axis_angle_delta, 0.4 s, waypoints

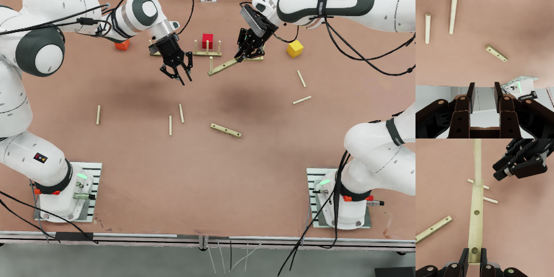R 427 -119 244, -30 54 -79, 87 49 0, 17. L 361 79 185, -57 -47 -67, 52 -84 14, 29. Camera -315 0 1169, 40 -1 -91, 2 -100 2

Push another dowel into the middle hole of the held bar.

right rotation: 0.72 -0.18 -0.67 0.1; gripper: 0.0
left position: -4.1 2.3 -4.2; rotation: 0.47 -0.82 -0.32 25.0; gripper: 3.0
